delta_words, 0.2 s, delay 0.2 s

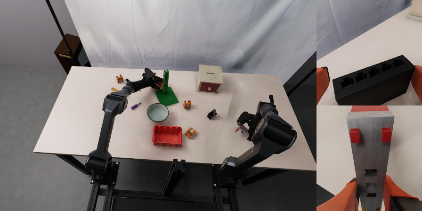R 522 860 374, 17 97 -15, 65 0 76, 28. L 21 903 801, 74 32 59, 62 0 -78, 99. Camera 943, 2 84 54, 100 -2 0

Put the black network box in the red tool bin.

R right 0 tipaway 0 close 28 L right 3 down 2 tipleft 1 close 42
